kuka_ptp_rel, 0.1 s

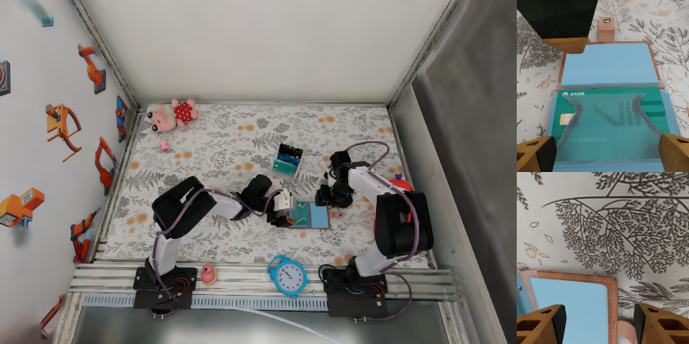R joints 8 94 53 -48 -9 9, 259 -243 26, -2 16 -99, -2 -99 -16, 45. L joints -50 118 53 28 35 25, 232 -117 26, -1 -88 -48, -100 2 -1, 66. Camera -118 -12 946, 48 2 -87, 2 -100 -1

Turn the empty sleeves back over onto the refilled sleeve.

R: GRIP(44.1)
L: GRIP(66.2)
